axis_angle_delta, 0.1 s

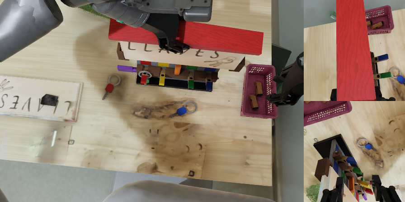R 354 -172 287, 6 22 -97, -96 28 0, 40. L 434 34 312, 21 -63 -74, -97 -5 -23, 47. Camera 130 53 841, 27 5 -96, 17 -99 0

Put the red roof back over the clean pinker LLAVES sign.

right position: 0.0 0.0 0.0; rotation: 0.48 -0.06 -0.87 0.1; gripper: 4.0
left position: 0.6 0.1 -0.5; rotation: -0.05 1.00 0.01 9.6; gripper: 3.5
